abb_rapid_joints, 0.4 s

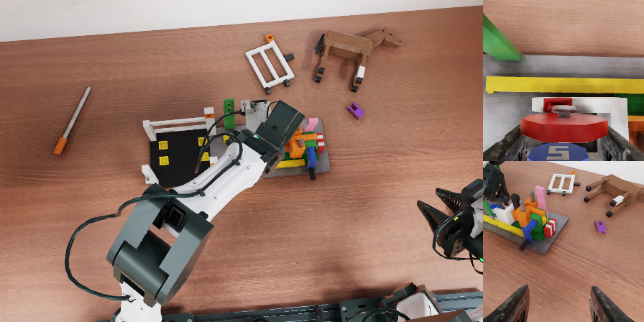R joints -66 61 44 -79 -64 -97, 191 -303 218, 80 41 -45, 46 -89 0, 39. L joints -41 115 78 -28 -20 -38, 388 -9 78, 51 -1 -86, 3 -100 3, 45. Camera 49 61 910, 33 -4 -94, -8 -100 1
T_ROB_R: MoveAbsJ [-66.2,61.2,43.6,-78.6,-63.9,-96.7], vmax, fine, tool0;
T_ROB_R: g_MoveTo 39.3;
T_ROB_L: MoveAbsJ [-40.8,115.0,78.2,-28.2,-19.5,-38.5], vmax, fine, tool0;
T_ROB_L: g_MoveTo 45.0;

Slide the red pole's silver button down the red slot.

T_ROB_R: g_MoveTo 39.5;
T_ROB_L: MoveAbsJ [-41.3,113.0,75.3,-26.7,-20.7,-39.6], vmax, fine, tool0;
T_ROB_L: g_MoveTo 31.8;
